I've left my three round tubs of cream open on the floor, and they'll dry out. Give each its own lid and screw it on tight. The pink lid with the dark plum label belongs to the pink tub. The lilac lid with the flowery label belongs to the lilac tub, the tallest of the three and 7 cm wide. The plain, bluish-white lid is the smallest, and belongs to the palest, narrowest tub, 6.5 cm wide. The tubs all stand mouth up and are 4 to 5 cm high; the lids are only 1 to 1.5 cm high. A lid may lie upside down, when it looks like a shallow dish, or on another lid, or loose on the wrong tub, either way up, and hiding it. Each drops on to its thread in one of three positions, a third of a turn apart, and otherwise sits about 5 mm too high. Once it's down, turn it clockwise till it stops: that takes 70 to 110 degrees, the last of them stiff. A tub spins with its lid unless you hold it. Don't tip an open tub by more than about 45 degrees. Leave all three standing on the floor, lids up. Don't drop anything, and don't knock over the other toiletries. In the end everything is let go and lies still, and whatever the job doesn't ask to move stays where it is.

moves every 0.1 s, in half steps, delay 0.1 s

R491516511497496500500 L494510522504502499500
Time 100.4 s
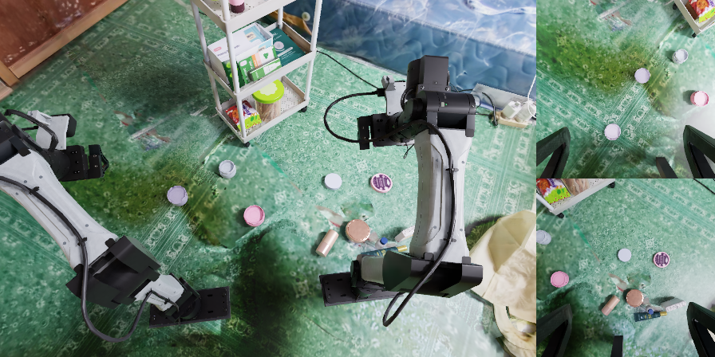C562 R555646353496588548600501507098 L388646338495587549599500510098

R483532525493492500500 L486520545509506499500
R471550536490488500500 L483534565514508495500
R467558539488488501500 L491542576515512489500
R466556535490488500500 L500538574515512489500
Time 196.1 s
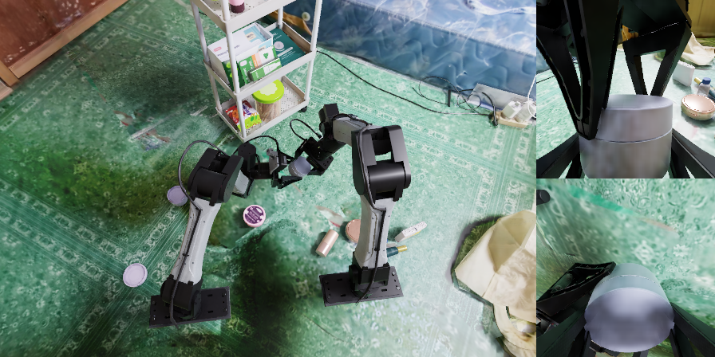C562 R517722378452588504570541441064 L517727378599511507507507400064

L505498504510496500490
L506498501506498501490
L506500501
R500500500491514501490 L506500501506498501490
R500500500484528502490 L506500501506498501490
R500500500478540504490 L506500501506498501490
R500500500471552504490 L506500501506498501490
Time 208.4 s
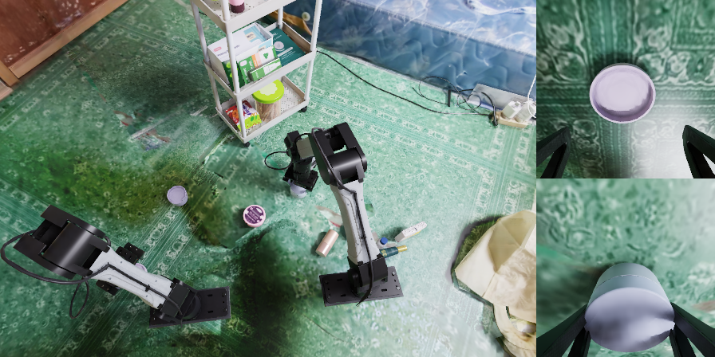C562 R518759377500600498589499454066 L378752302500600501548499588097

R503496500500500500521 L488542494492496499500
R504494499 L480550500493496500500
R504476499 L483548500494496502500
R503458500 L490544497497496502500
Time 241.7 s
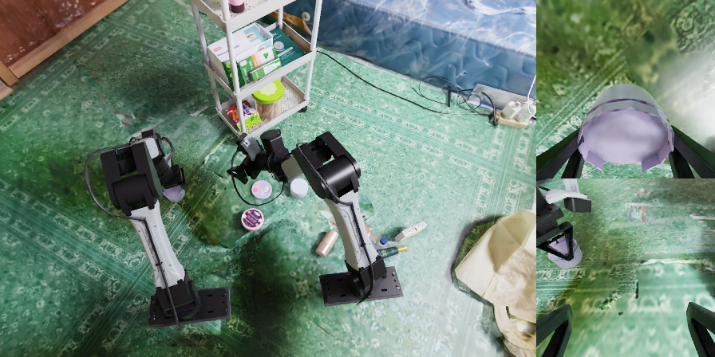C562 R462725386417546532544517588098 L407742370502600497596499529070

R513516456505468514500 L585430498516502474490
R514514455506466515500 L593432495515502469490
R519516454505466514500 L595428495517502465490
R520516453505466514500 L597424494519502464490
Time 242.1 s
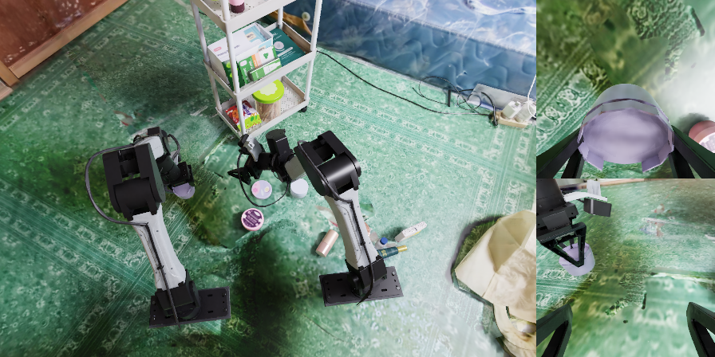C562 R461722384410536524530514594098 L418736368513599500596488527070

R520512453508468514500 L596424492519502464490
R524512451508468514500 L597426491517502463490
R525514450507468513500 L598426488516504461490
R526514451508468514500 L597426484516504461490
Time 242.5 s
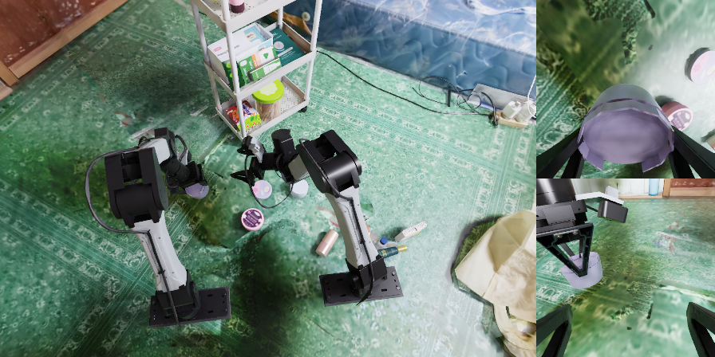C562 R462720382405527514517508598098 L431730365527596503593473525070

R530510446512464516500 L595426485516504461490
R533510444512464516500 L589428487517504463490
R531512448509468513500 L574436493517504468490
R530512449509468513500 L551450512516506478490
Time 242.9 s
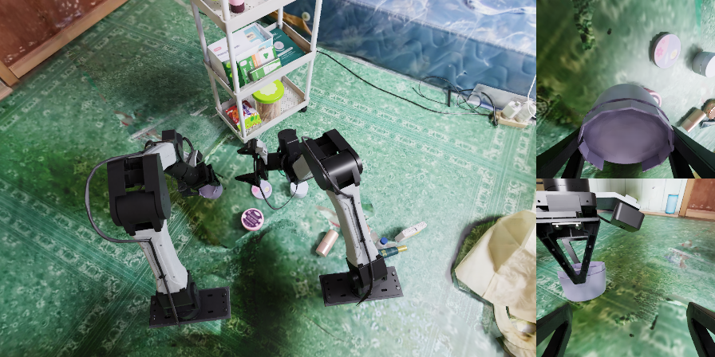C562 R465717378402518503503499600098 L443725361541591506589459521070

R528512450512470513500 L536462529519508486490
R526514457508474511500 L524466530517508490490
R517522468502482506500 L521468532517508493490
R508526480498488504500 L520470535517510493490
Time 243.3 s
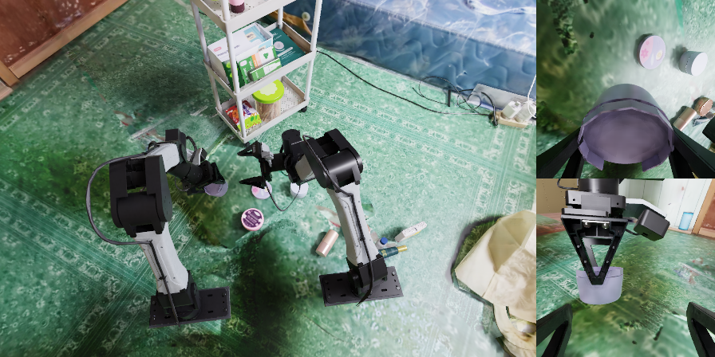C562 R466716374401511493492491599098 L446724363544589509588455518070

R501524487500492503500 L519474540518510494490
R497522492498492501500 L517478537516510495490
R498516494497494500500 L516480525514510495490
R498516494498494501500 L516482525514510495490
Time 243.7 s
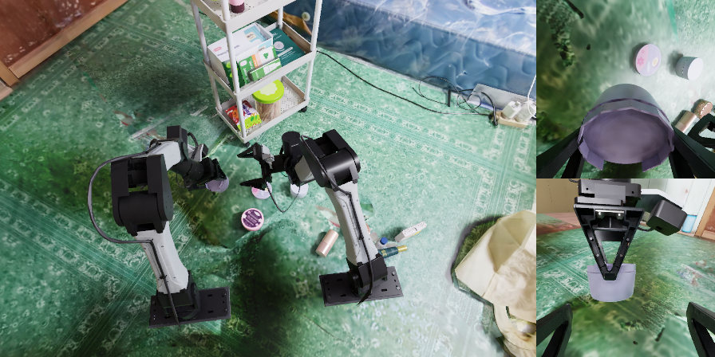C562 R466718374401510491490489599098 L447723366544589512588455514070

R494520492498494501500 L514482529514510495490
R491524491496494501500 L516482533515510497490
R492520489496494501500 L514480527512510496490
R495516486494494499500 L514478522512508496490
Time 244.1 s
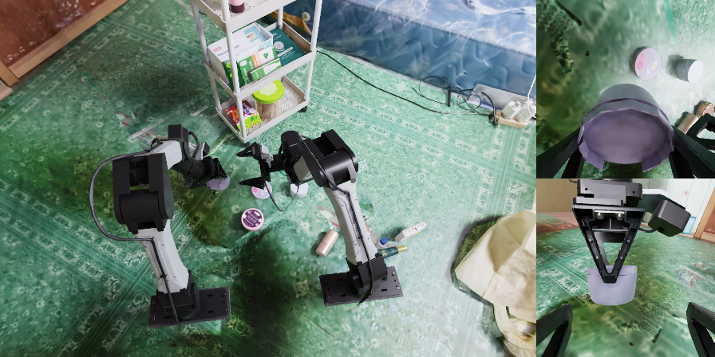C562 R465719375401509491490488599098 L448724369544589513588455511070

R499514488494496499500 L510478517509508496490
R501514487494496499500 L511480515509506496490
R501514487494496499500 L511478515509506496490
R501514487494496499500 L511480515509506496490
R501514487494496499500 L511480515509506496490
R501514487494496499500 L511480515508506494490
R502512489494496499500 L511480512508506494490
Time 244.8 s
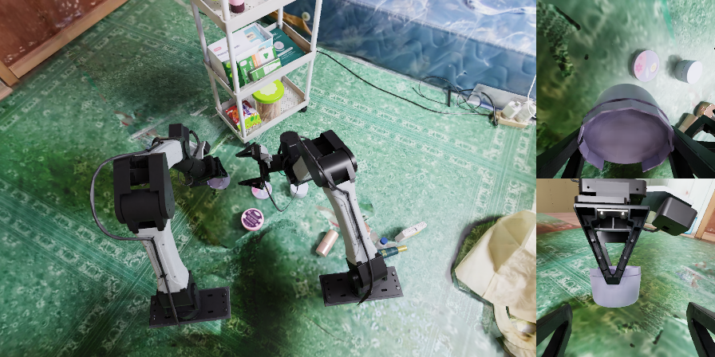C562 R465720375401509491490488599098 L448724369544589514589455510070

R502508489 L512480513508506494490
R501504492 L512478513508506494490
R501504492 L512478513508506494490
R501504494 L512478513508506494490
R501504494 L512478513508506494490
R500504493 L511478515509506496490
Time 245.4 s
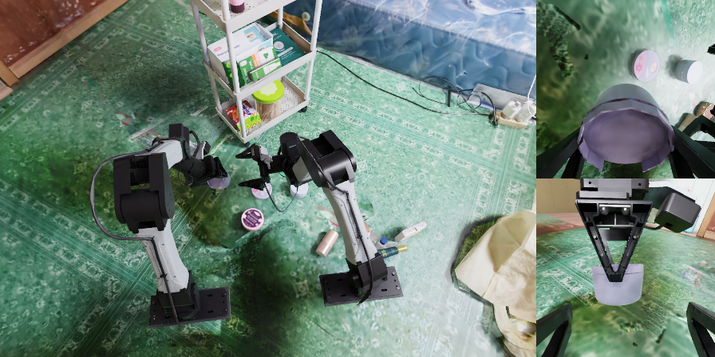C562 R465720375401509490489490599098 L448724369544589514589455510070

R501504494 L511480512506506495490
R501504494 L510484507505504496490
R501504494 L509486506505504496490
R501504494 L508488501504502495490
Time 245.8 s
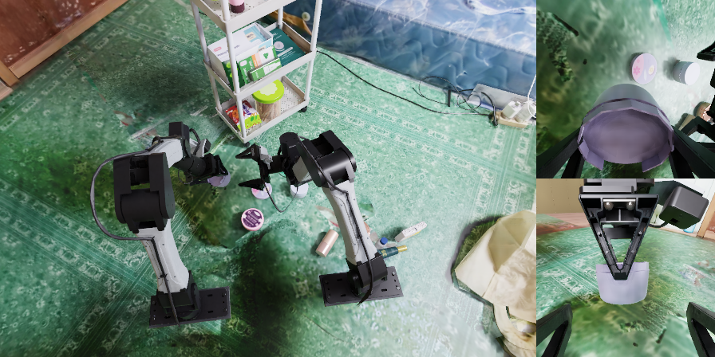C562 R465721375401509490489490599098 L448723371544589515589455508070

R501502494 L507488503504502495490
R501502494 L507488503
R501502494 L507488503
R501502494 L507488503
R501502494 L507488503
R501502494 L504490502
R502504496 L504490502
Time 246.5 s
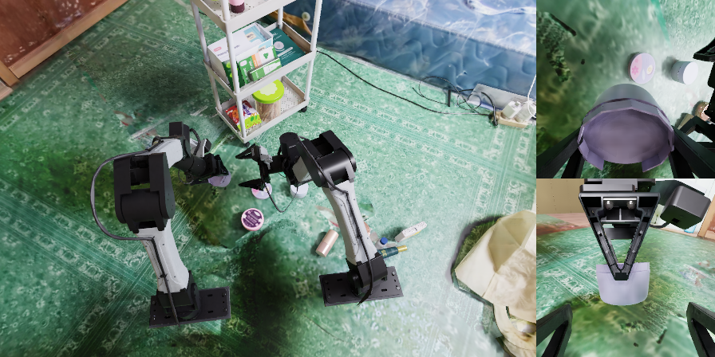C562 R465721374401509489488490599098 L449722371545588515588454508070

R500504497 L504490502
R500504497 L504490502
R500504497 L504490502
R490508497 L504490502
R479512495 L502490503
R464520494497504500500 L501492502
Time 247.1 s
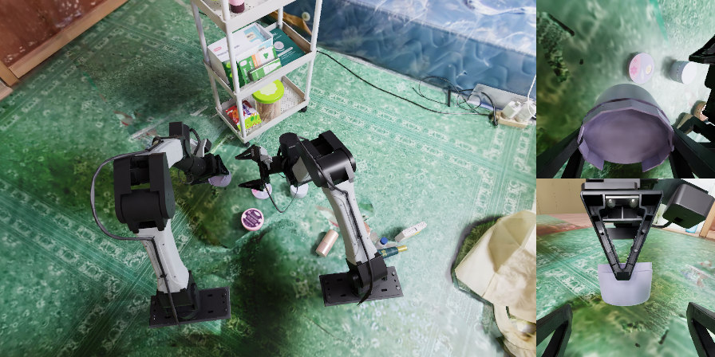C562 R464721374401509488487491599098 L449722371546588515588453507070

R456520497496506498500 L501492502
R467516506493508497500 L500492503
R471512511496510498500 L500492503
R473510514498512501500 L500492503
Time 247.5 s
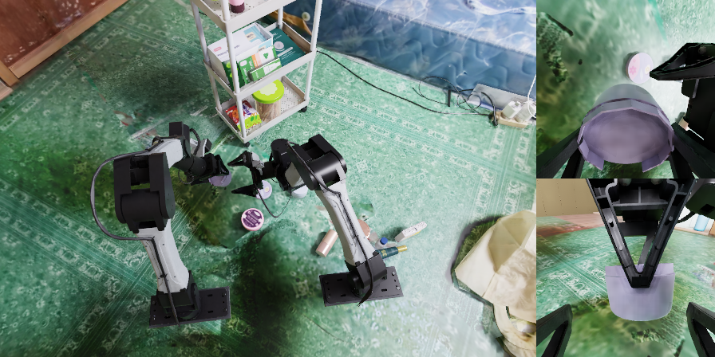C562 R458724370401509486485493599098 L449722371546587515588453507070

R471510511498510501500 L500492503
R480510510496508498500 L500492503
R484504512499508498500 L500492503
R485500516503506500500 L500492503
